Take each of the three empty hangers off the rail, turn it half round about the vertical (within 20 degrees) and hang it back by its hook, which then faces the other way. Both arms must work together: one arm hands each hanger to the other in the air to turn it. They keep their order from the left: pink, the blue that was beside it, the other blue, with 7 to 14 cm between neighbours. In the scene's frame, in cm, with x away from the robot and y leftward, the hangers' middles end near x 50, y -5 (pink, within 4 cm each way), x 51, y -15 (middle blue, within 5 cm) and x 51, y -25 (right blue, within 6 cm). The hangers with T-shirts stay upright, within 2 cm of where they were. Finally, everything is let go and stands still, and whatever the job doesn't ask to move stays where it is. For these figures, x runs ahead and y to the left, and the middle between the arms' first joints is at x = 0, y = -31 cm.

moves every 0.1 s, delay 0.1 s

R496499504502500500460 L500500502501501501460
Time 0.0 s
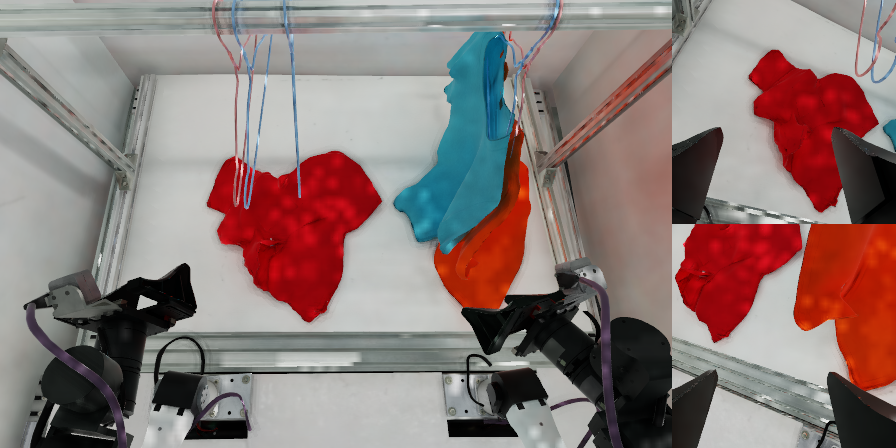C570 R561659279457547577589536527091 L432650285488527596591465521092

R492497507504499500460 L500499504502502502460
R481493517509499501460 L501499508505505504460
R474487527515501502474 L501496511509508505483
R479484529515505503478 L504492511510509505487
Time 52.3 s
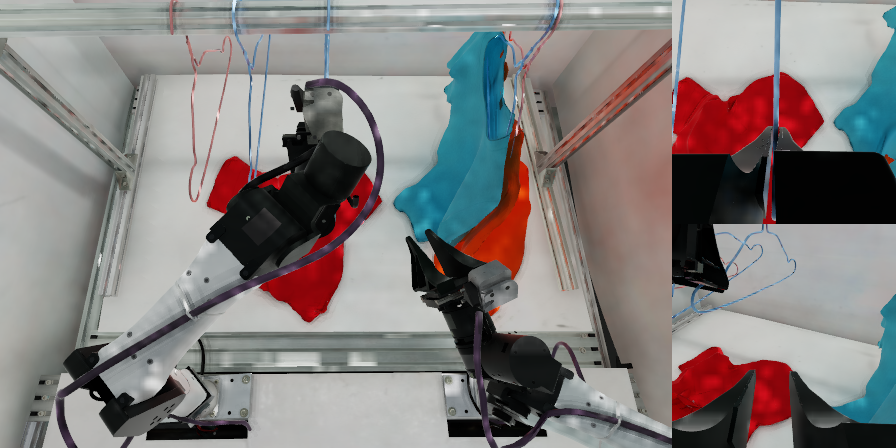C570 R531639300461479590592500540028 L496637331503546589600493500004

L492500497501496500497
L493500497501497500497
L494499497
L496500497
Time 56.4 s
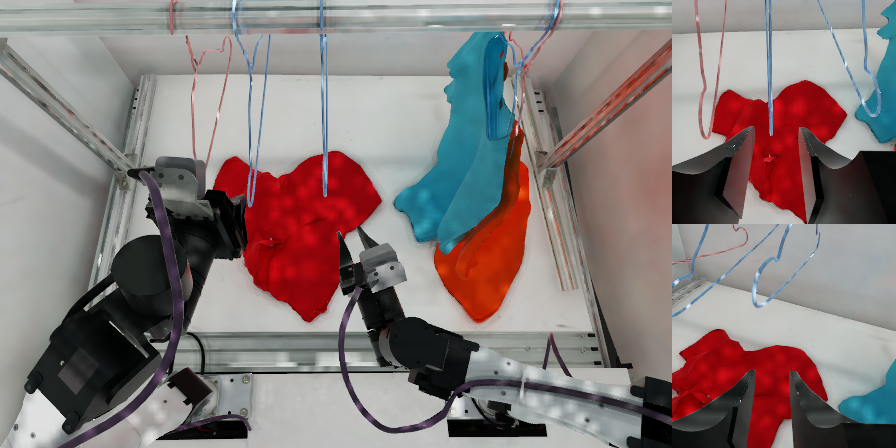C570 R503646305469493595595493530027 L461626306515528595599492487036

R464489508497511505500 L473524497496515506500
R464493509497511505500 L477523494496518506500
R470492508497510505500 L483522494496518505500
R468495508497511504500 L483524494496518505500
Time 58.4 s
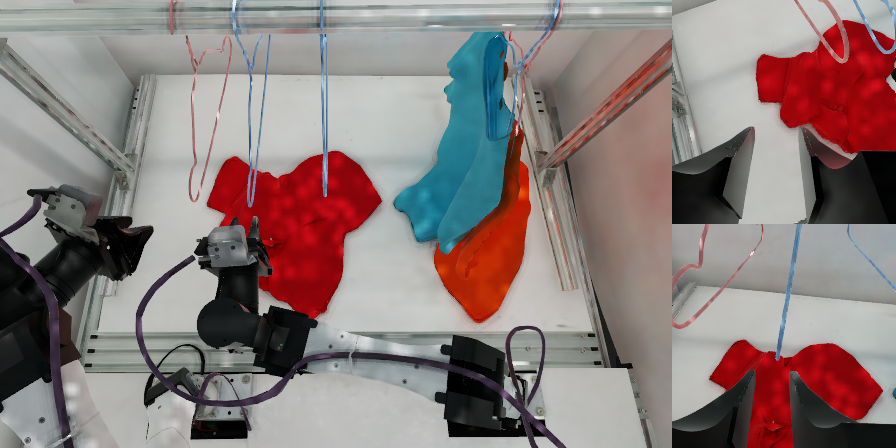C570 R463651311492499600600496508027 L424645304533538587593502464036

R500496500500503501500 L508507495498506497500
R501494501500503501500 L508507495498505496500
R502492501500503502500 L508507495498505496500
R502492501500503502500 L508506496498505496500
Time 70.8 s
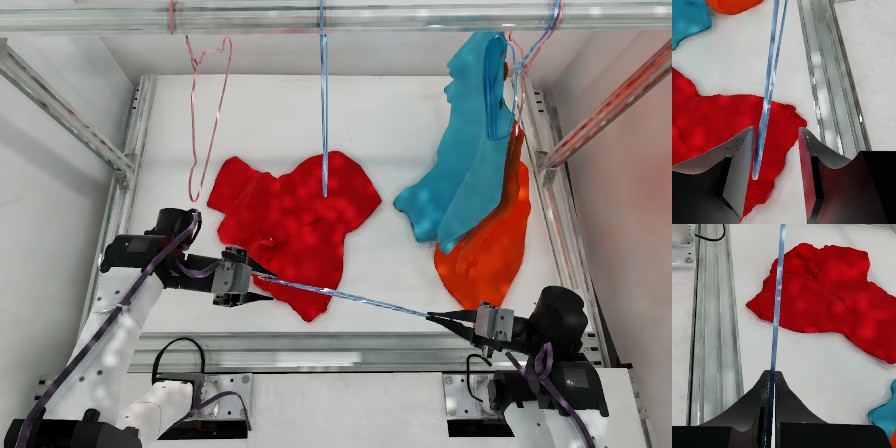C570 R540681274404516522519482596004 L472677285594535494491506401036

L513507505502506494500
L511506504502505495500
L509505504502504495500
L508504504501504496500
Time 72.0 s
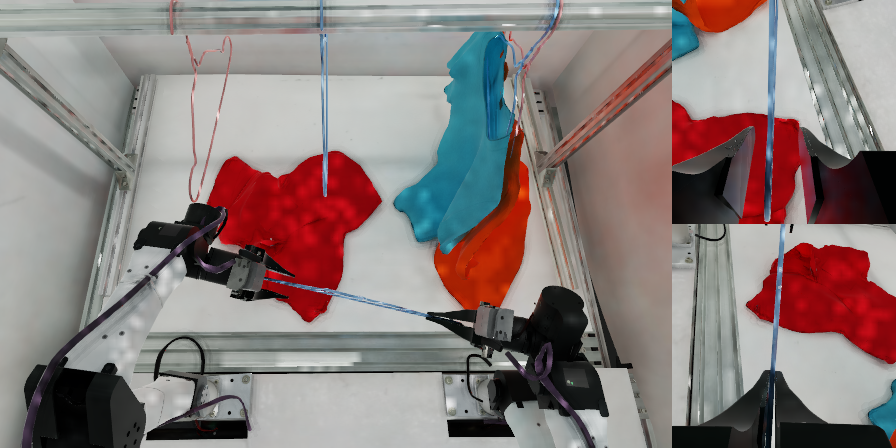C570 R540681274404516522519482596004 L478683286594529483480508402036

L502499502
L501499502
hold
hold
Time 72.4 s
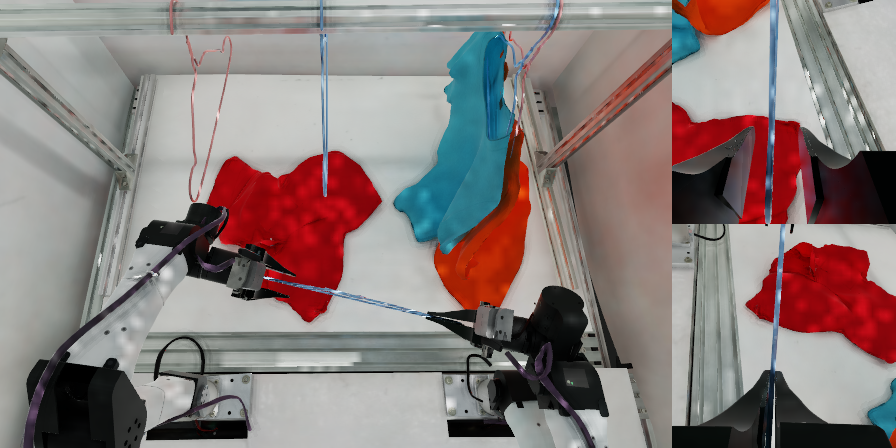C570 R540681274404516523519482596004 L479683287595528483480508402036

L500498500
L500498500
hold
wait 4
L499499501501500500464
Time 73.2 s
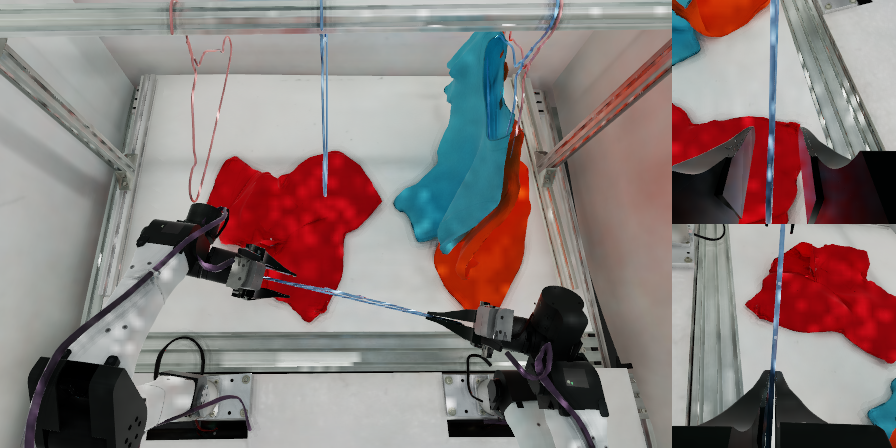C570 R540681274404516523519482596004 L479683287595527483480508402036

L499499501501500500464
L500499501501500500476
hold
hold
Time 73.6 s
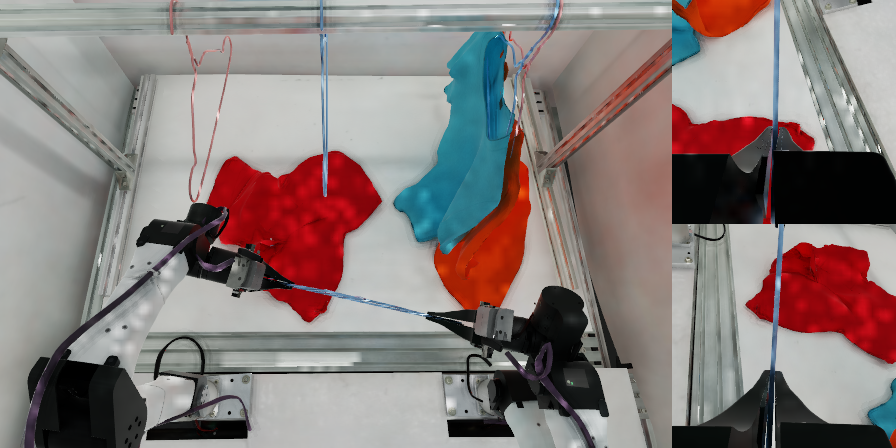C570 R540681274404516522519482596004 L479683287595527483480508402004

hold
R500501500500500500538
R500501500500500500538
R500501500500500500533
hold
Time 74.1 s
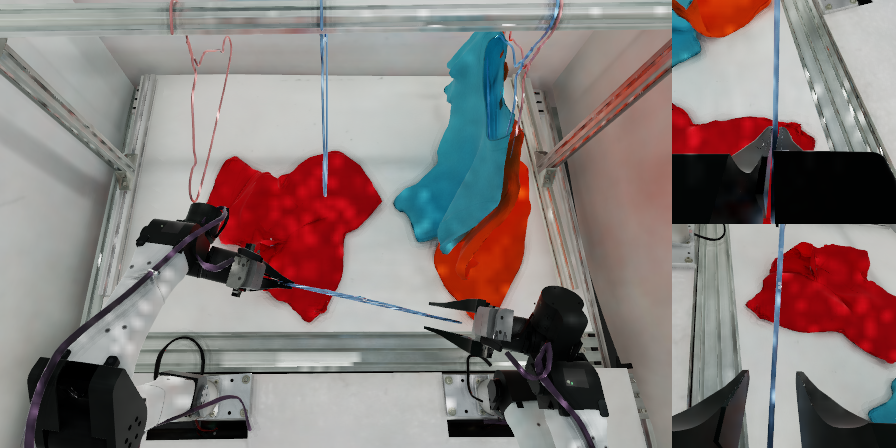C570 R540681274404516522519482596039 L479682287595527483480509402004

hold
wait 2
R504496500499502498500 L497500500500499501497
R507493500499503497500 L494500500
R512487500498506496500 L491500499501497502497
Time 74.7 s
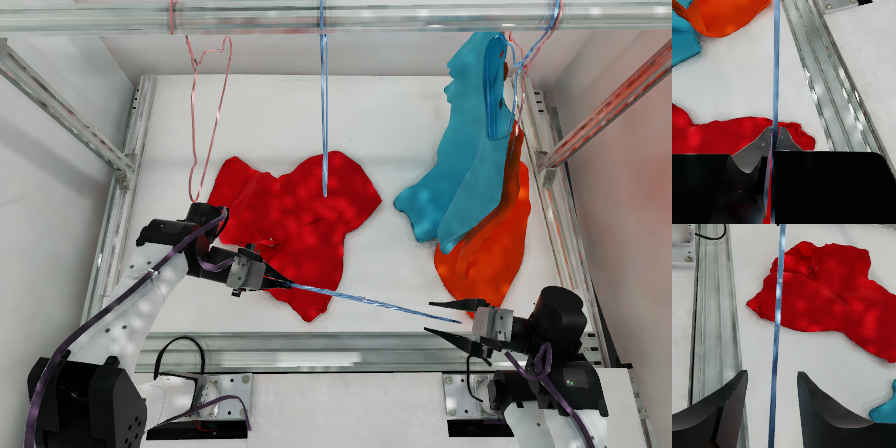C570 R541681274404517522519483597041 L479682287595527483480509402004

R516479502498508495500 L488500498501497503497
R519477501497509494500 L484500498501495504497
R519478498495508493500 L483503497500496505497
R516479495495509494500 L479504494498490506497
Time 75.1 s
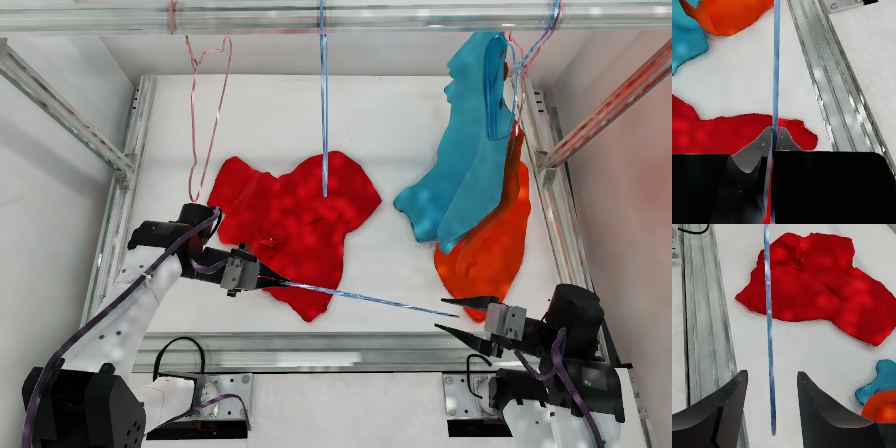C570 R546676276408522532529483594041 L476680287595527488484511402004

R512477492496510496500 L475504492497486507497
R506476491499510498500 L473503490496479506497
R503473494501511499500 L473503490494475506497
R500471498501512501500 L474506493491473505497
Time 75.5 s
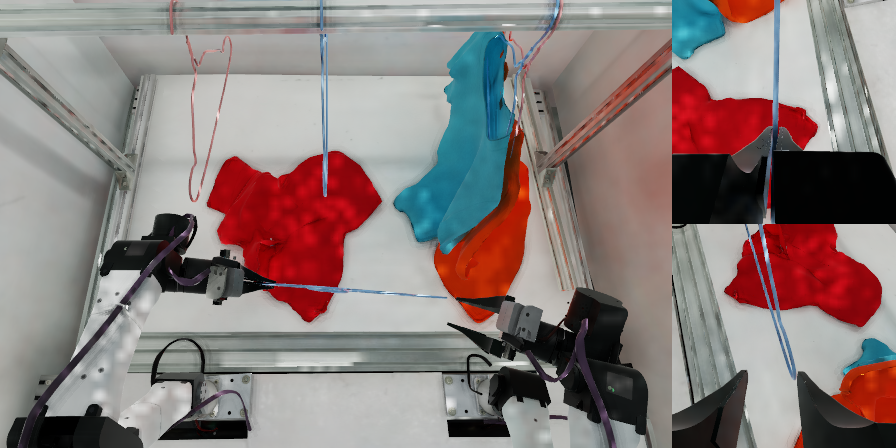C570 R549671275412526539536483592041 L470678285596530501497513401004

R500469504501513503500 L474506497490471504497
R498467509502514505500 L475506502489470503497
R498466513503515506500 L475506504488469503497
R497466518503516508500 L476504508489469503497
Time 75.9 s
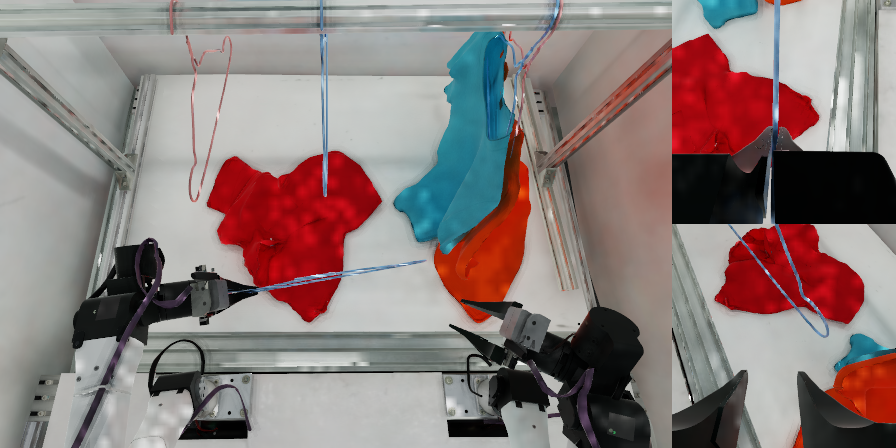C570 R549666274416524548545481587041 L464676282591531525523511403004

R498468522503518509500 L476503512488468502497
R498471528503520511487 L478502517488467501497
R498472531504521512487 L479501521488466501497
R498471534505522514489 L482498529489465500497
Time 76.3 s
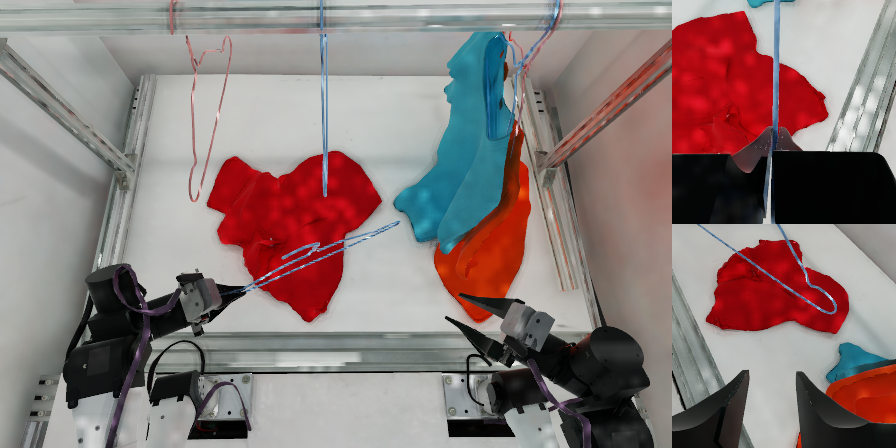C570 R546660276419519555552482583033 L459672282582534547547507412004

R499469537507523515500 L484496535490464500497
R498467538508524516500 L489494541491464500497
R496467539508523516500 L491491548493461500497
R494467539508523516500 L493486555496459500497
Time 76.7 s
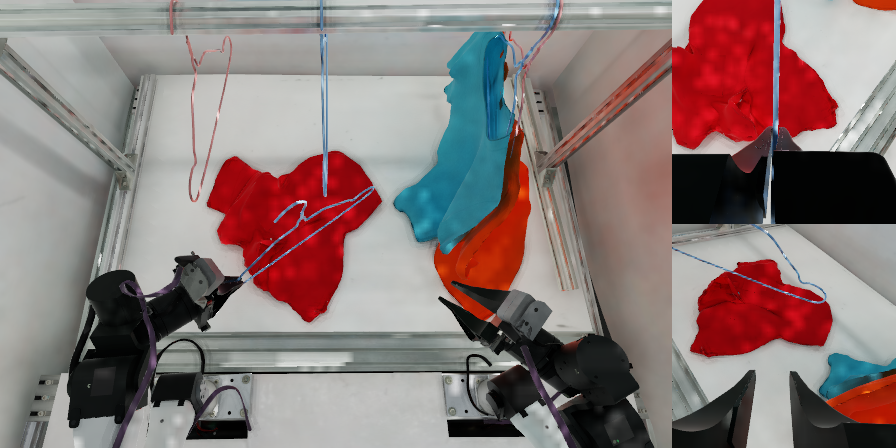C570 R543655283425510565564485576028 L459670287568540561567499426004

R493467539508524517500 L494479562499457499497
R493466536509523517500 L495473567502456499497
R492465532510522517500 L496469569505456498497
R498467526509519516500 L494471558508462498497
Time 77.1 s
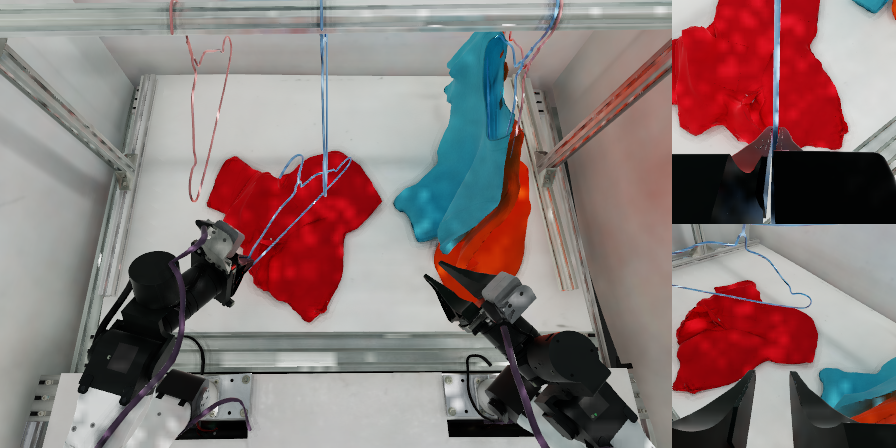C570 R538652291434502575574488566028 L463670298550549571584494446004

R498467521508518516500 L495471557510464497497
R497468518508517516500 L496471556511466497497
R495470514507514515500 L499469555512469496497
R494474513506513513500 L501471559512471496497
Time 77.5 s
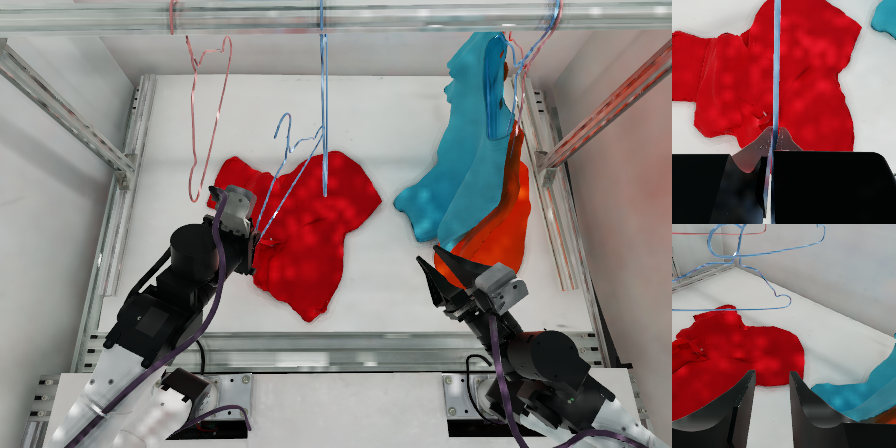C570 R534646296445491583583491555028 L467667312528552581595495470004

R497476512506513512500 L499474559513472496497
R496475510506513512500 L500473562514473496497
R498478508506510511500 L499474551514477496497
R500480507505509509500 L497475550514480496497
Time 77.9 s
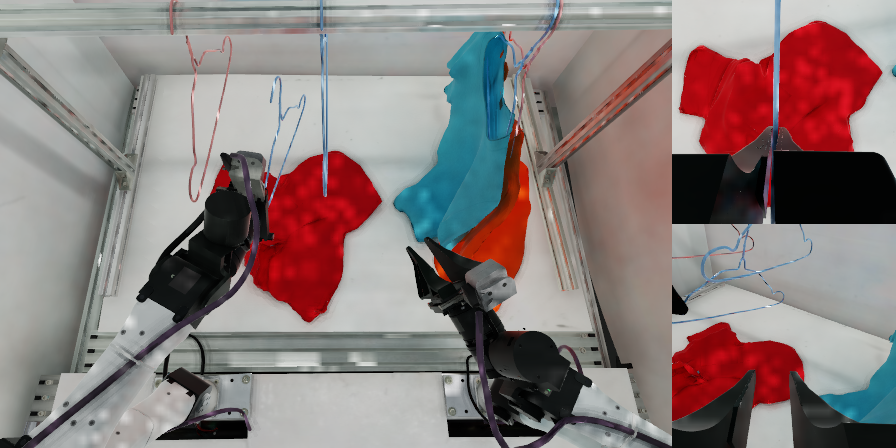C570 R531644298452487587587495548028 L469666324515550585599496485004

R503481505505508508500 L495475551515483496497
R502482503505507508500 L496475559516484496497
R501485502504505506500 L496478549515486497497
R501487502503504505500 L492479550515488497497
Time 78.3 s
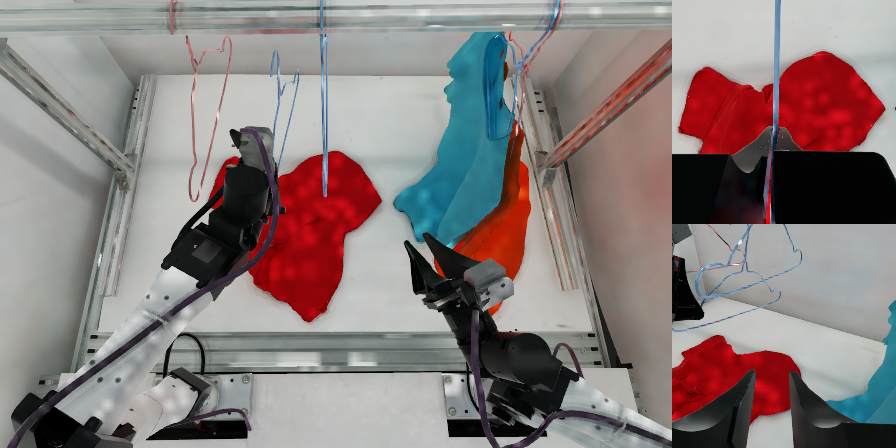C570 R531642299457482589590498543028 L471665336509546588600496493004

R502490502502503504500 L489476552516489497497
R502490501502502503500 L489473557517490497497
R501491501502502503500 L490462553516492498497
R501491500502502503500 L493452543515494499497
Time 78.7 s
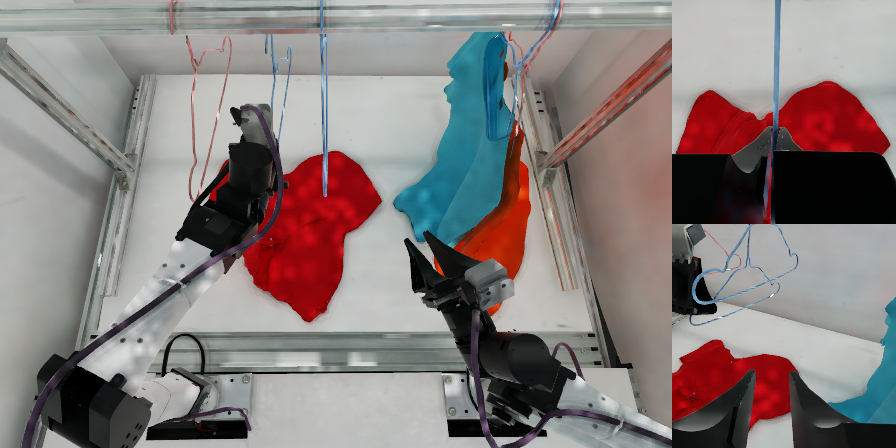C570 R531641300459481589591499541028 L470665350504541591600494499004

R500491500502501503500 L494446533515495499497
R500493500 L493442523513495499497
R501494500 L491448514509495501497
R501496500 L491456511506495502497
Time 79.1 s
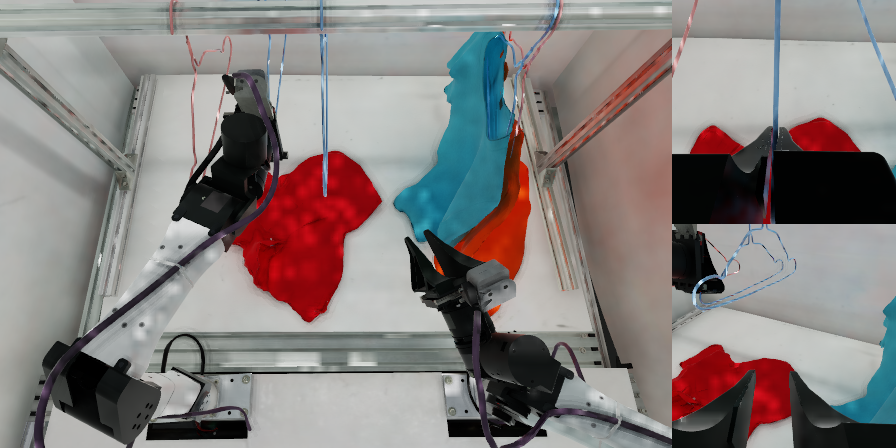C570 R531640300460479589591500541028 L471650356504531595600492498004

R501497500 L490457508505494502497
R500498500 L490458506504494502497
R500498500 L490462506503494502497
R500498500 L490467493502494502497
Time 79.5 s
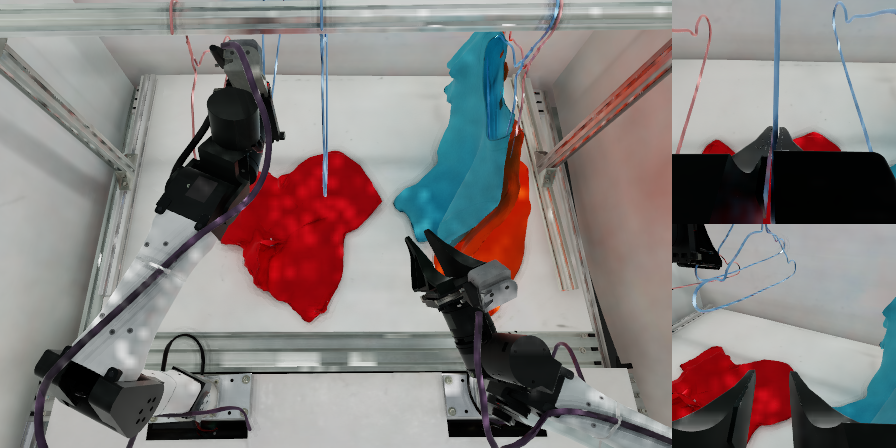C570 R531639300460479589591500541028 L471636357505527596600491497004

R500498500 L490474481500494503497
L490485482499494503497
L489485473500494502497
L489480466502494500497
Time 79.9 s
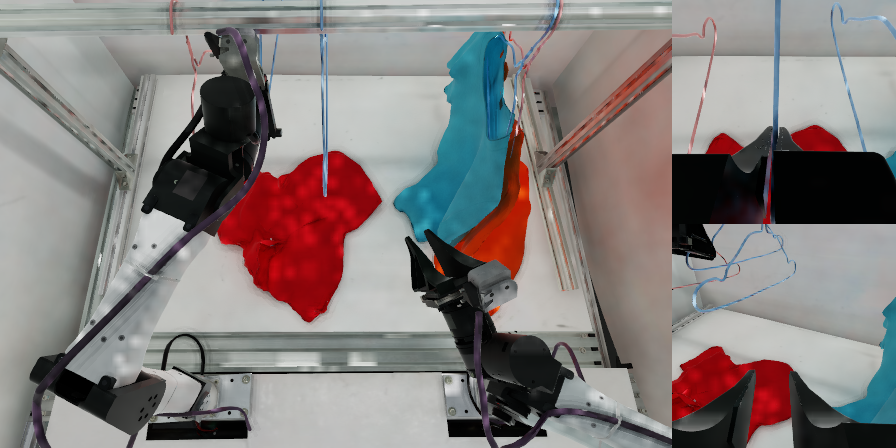C570 R531639300460479589591500541028 L471633352505533594600494497004

L489485461501493499497
L489495460499492499497
L488510467495492500497
L489521476493491501497
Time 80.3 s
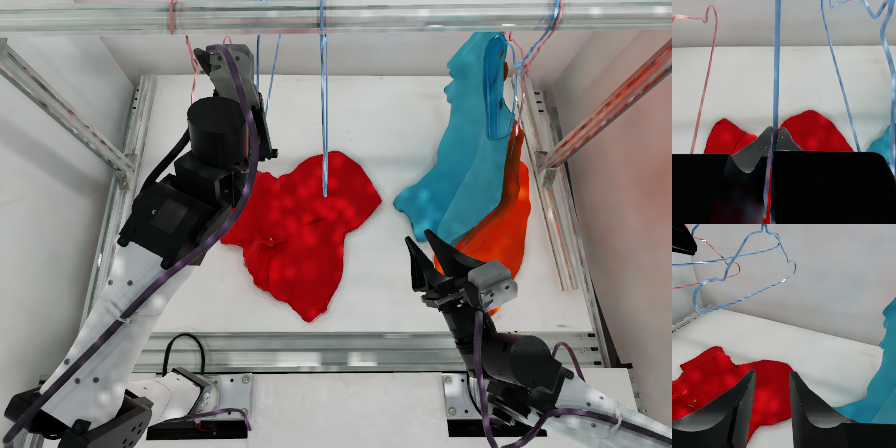C570 R531639300460479589591500541028 L471628341507533594600493495004

L489522484493491501497
L490520489496491501497
L490514492499492501497
L490509494501492500497
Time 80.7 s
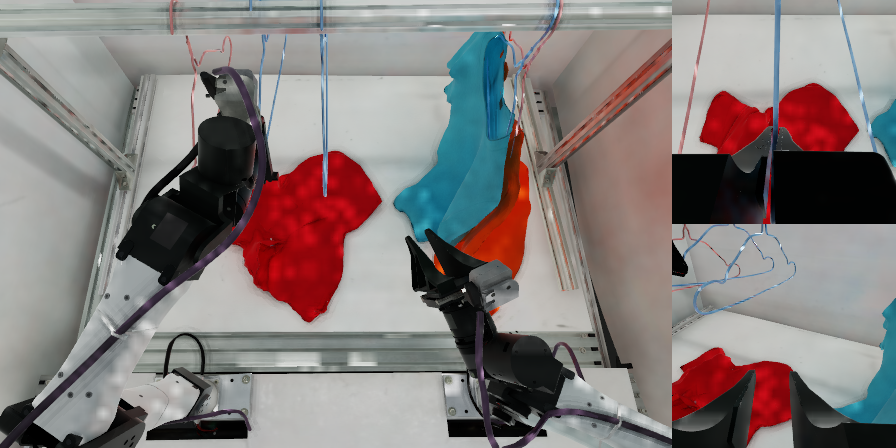C570 R531639300461478589591501541028 L471636334505544590600494497004

L491503497503492500497
L491502499503492500497
L492503499503492500497
L491505499503492500497
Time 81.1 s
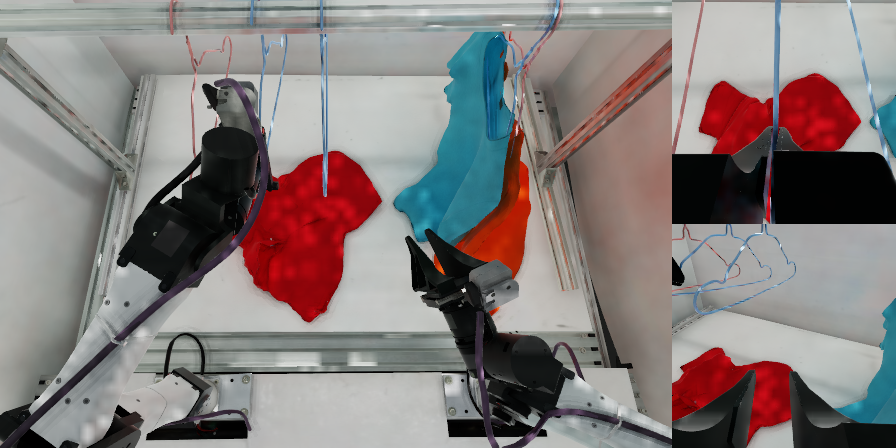C570 R531639300461478589591501541028 L471638332505545589600494497004

L491506499503492500497
L491505502503493501497
L492504504503493501497
L492503503503493501497
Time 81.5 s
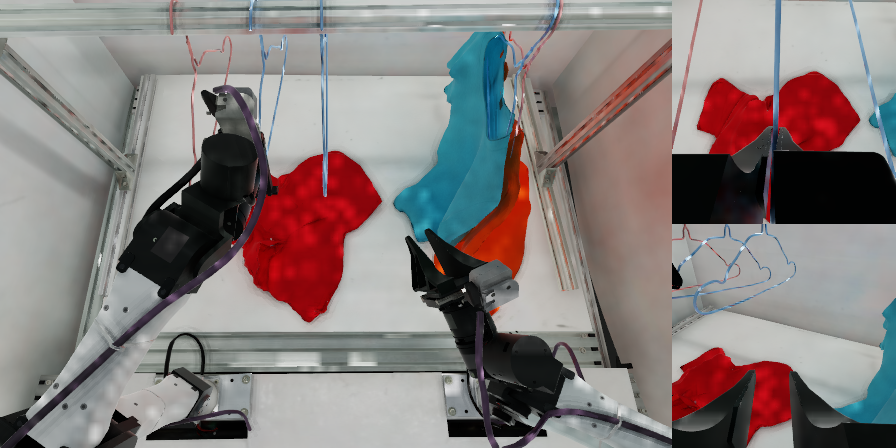C570 R531639300461478589591501541028 L471639331506545589600493497004

L492503503503493501497
L492503503503493501497
L491503503502493502497
L491502502502493502497
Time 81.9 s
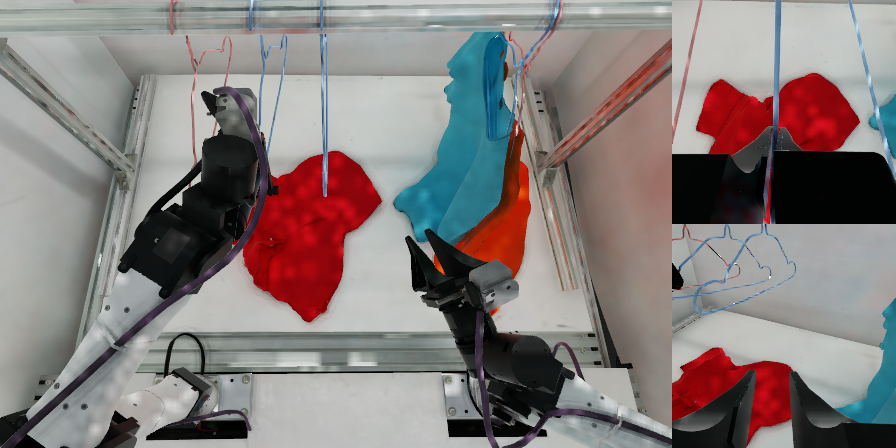C570 R531639300461478589591501541028 L471639331505544590600493498004

L492501502501494502497
L493501501501495501497
L495501501500497501497
L498500501
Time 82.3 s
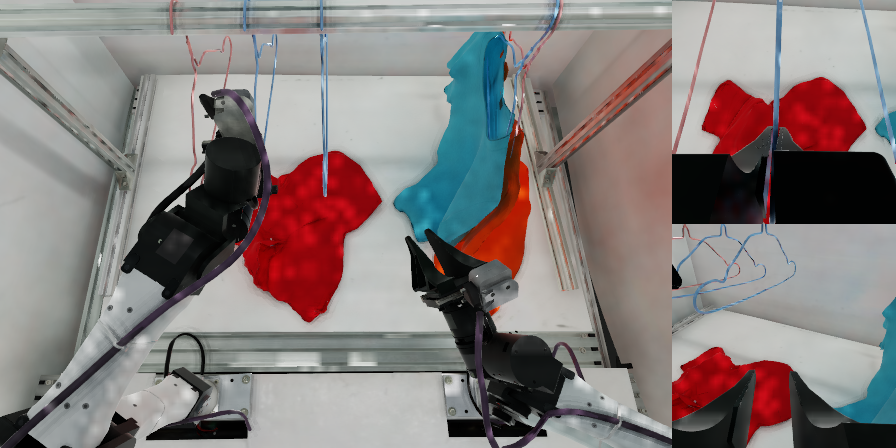C570 R531639300461479589591500541028 L469640332500543590600494503004

hold
hold
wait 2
L501499500500501500533
L501499500500501500533
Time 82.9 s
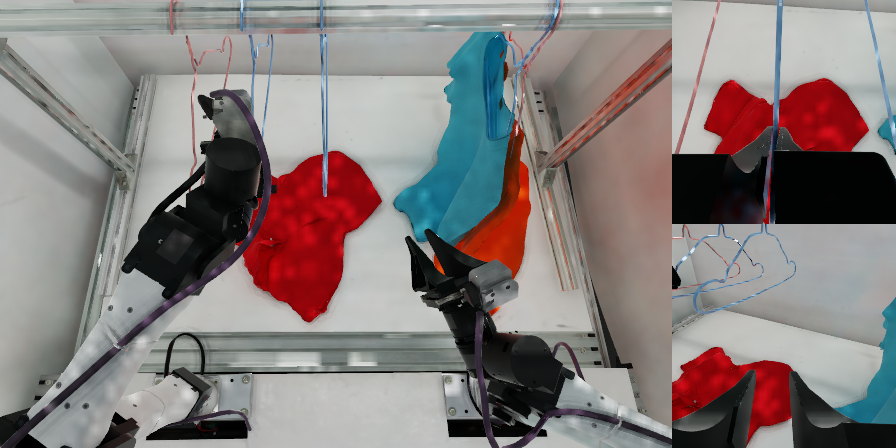C570 R531639300461479589591500541028 L468640332499543590600494504005

L501499500500501500529
L502498501
L502497502
L502497502
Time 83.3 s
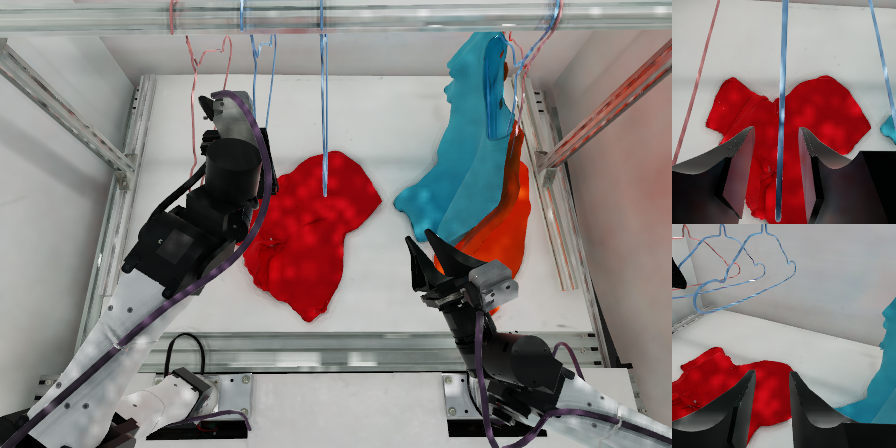C570 R531639300461479589591500541028 L468641331498544590600495504036

L502497502
L502491493504501499500
L502485485506501499500
L501477473509500499500
L499471464511499499500
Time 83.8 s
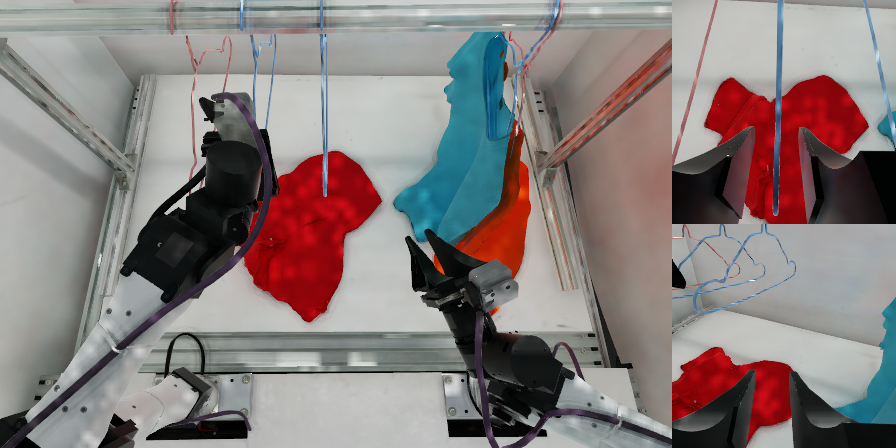C570 R531639300461479589591500541028 L469638328501542591600494502036

L496474469510498500500
L492477469510497500500
L490482469510496501500
L492486468509496502500
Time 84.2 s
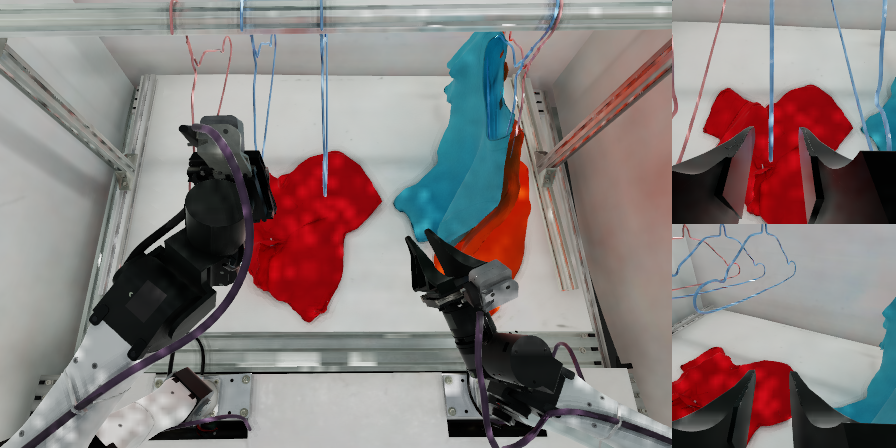C570 R531639300461479589591500541028 L470629319503532595600492500036

L488485465512496501500
L484487468514495501500
L481493471513495502500
L483493477512495502500
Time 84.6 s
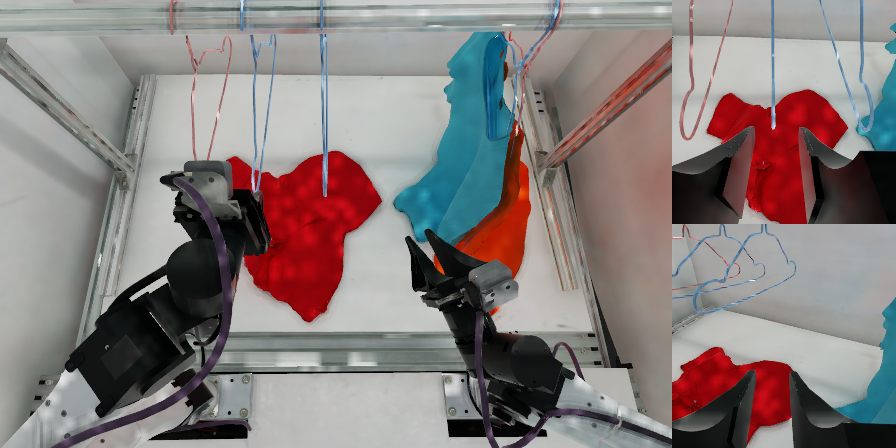C570 R531639300461479589591500541028 L468626307504522598600491498036

L488494489509495502500
L491503498506495502500
L492511504504496503500
L493516505502497503500
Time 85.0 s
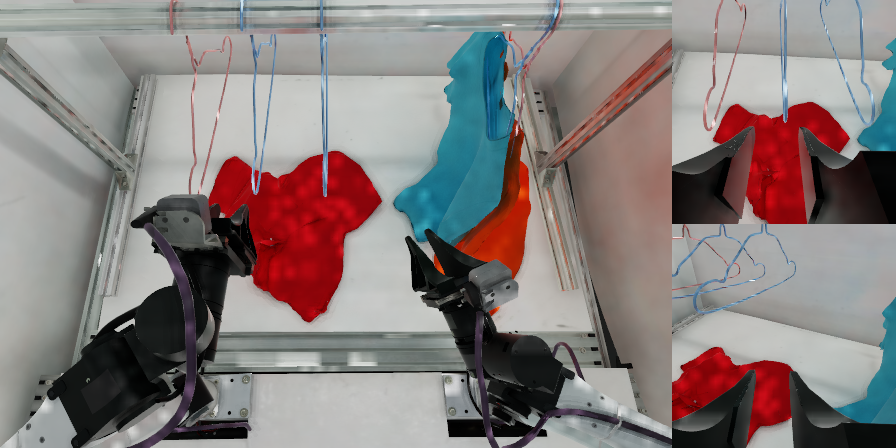C570 R531639300461479589591500541028 L465623302502512599600491499036

L493514504502498503500
L493509503502498501500
L494509504
L495511504502499501500
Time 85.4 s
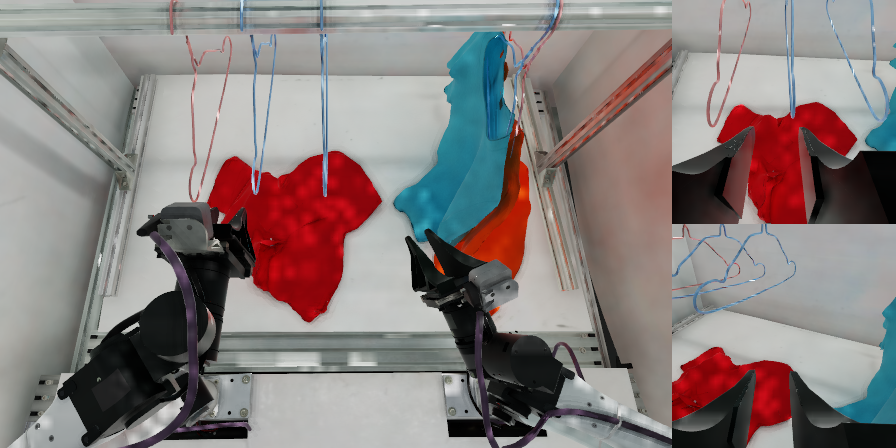C570 R531639300461479589591500541028 L463627302501511599600492500036

L496512504
L498510503
L500505503
L502504503
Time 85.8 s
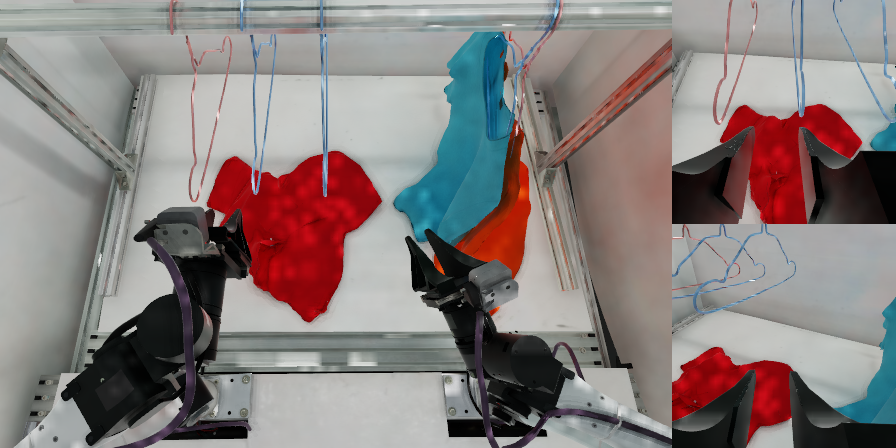C570 R531639300461479589591500541028 L461629302499509600600491502036

L502505503
L502506503
L501506503
L501506502
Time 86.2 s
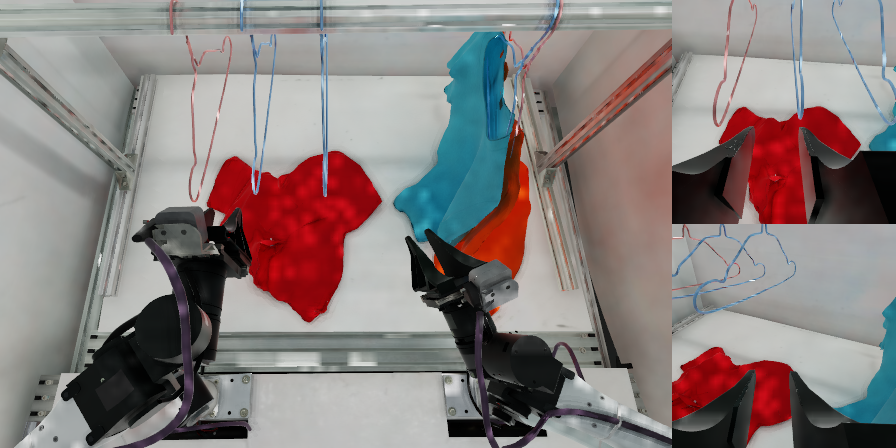C570 R531639300461479589591500541028 L461629303499508600600491502036

L501504502
L502502501
hold
hold
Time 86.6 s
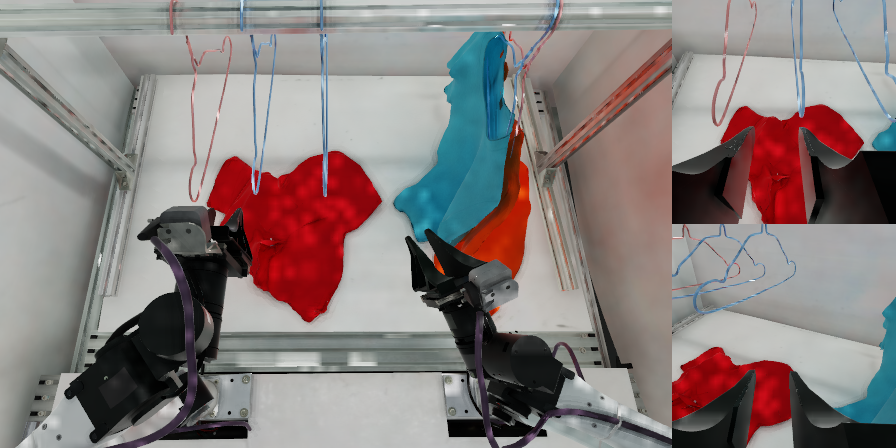C570 R531639300461479589591500541028 L461630303500509600600493501036

hold
hold
hold
hold
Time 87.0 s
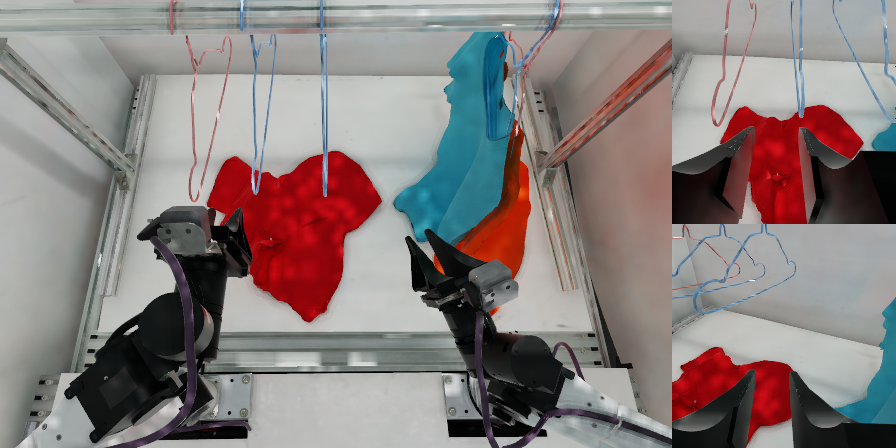C570 R531639300461479589591500541028 L461629303500509600600492501036

hold
hold
hold
hold
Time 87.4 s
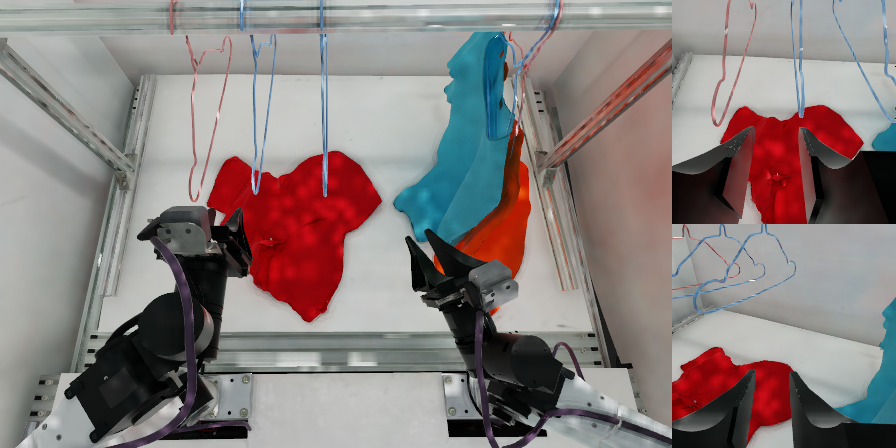C570 R531639300461479589591500541028 L461629303500509600600492501036

hold
hold
hold
hold
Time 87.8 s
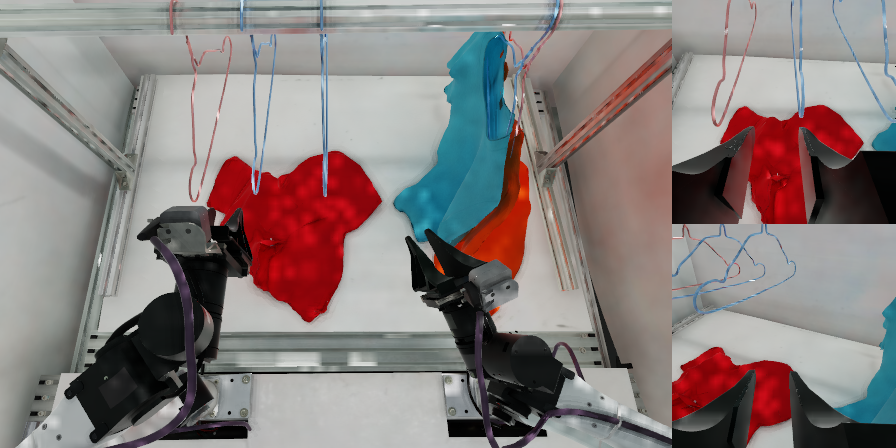C570 R531639300461479589591500541028 L461629303500509600600492501036

done
